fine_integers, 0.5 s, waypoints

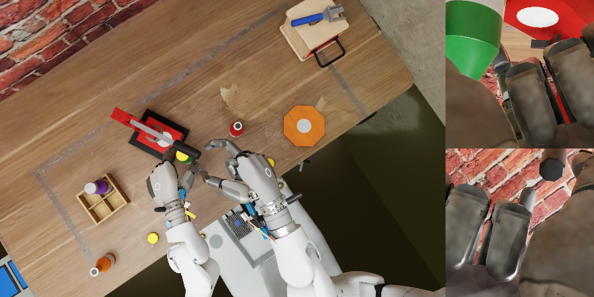R 484 5 340, 66 60 -46, -65 76 6, 42, tips -69 -135 233, -66 -187 234, -33 -144 134, -12 -146 130, 7 -153 122. L 538 55 120, 23 -51 -83, 91 42 0, 41, tips -58 138 219, -58 192 221, -24 149 122, -4 151 119, 16 156 110. Camera 450 -7 979, 6 -5 -100, -55 -83 1
48414,466,33974,-6859,19700,4970,4167,-6885,-13550,23306,-6551,-18739,23391,-3322,-14359,13384,-1249,-14608,13019,681,-15279,12204,53828,5490,11957,14089,22018,-4317,4116,-5793,13833,21927,-5799,19201,22068,-2436,14854,12172,-356,15076,11853,1596,15617,11009

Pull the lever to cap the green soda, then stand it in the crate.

48413,459,33966,-6847,19701,4971,4398,-6885,-13556,23305,-6537,-18706,23386,-3322,-14360,13384,-1248,-14607,13020,681,-15279,12203,56729,5612,12221,12865,22564,-3955,2837,-5800,13820,21930,-5801,19206,22069,-2436,14854,12172,-356,15076,11853,1596,15617,11009
